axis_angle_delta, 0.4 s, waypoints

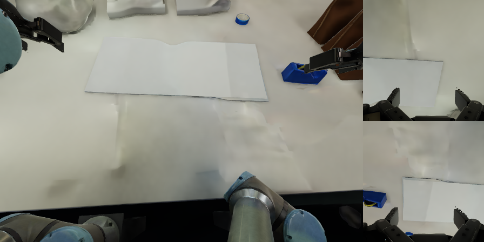R 372 -361 434, 49 -1 -87, 1 100 0, 88. L 482 353 427, 41 1 -91, 3 100 2, 88. Camera 81 24 743, 46 -5 -89, -6 -100 3

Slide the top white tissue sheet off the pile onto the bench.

left position: 15.1 1.1 -7.3; rotation: 0.14 0.98 -0.15 6.1
